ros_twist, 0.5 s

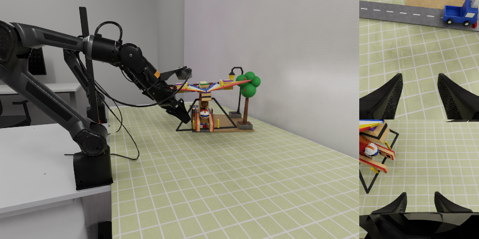R 249 -306 160, 65 -3 -76, -4 -100 1, 50. L 290 221 129, 62 -15 -77, -25 -97 -1, 50. Camera 32 -842 319, 35 89 -28, 93 -36 1

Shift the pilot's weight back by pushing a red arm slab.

right_twist: {linear: {x: -0.004, y: 0.001, z: 0.000}, angular: {x: 0.02, y: 0.02, z: 0.00}}
right_gripper: {position: 0.050}
left_twist: {linear: {x: 0.000, y: 0.000, z: 0.000}, angular: {x: 0.00, y: 0.00, z: 0.00}}
left_gripper: {position: 0.050}
